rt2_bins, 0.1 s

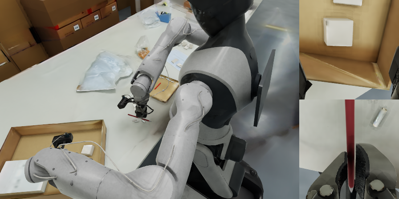R 273 171 89, 3 6 -100, 25 -97 -5, 7. L 311 566 167, 29 -24 -93, -64 -77 0, 79. Camera -95 609 874, 38 -55 -74, -82 -57 0

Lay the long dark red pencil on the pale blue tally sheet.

0 128 120 133 128 128 127 255 128 128 128 128 128 128 87
